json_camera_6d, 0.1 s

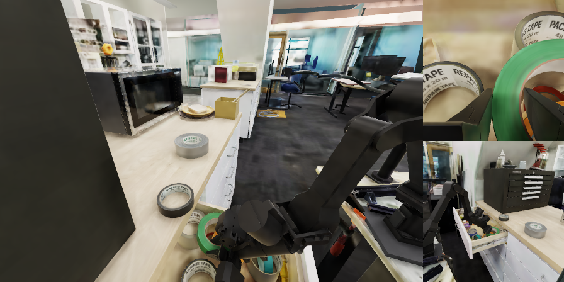R 2 270 400, -77 44 47, 29 -42 86, 22. Camera 334, 1 -89 -45
{"arm": {"position": [0.002, 0.270, 0.400], "rotation": [-0.575, -0.795, -0.195, 0.287, -0.419, 0.862], "gripper": 0.022}}

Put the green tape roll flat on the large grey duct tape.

{"arm": {"position": [0.004, 0.262, 0.397], "rotation": [-0.576, -0.794, -0.194, 0.289, -0.419, 0.861], "gripper": 0.000}}
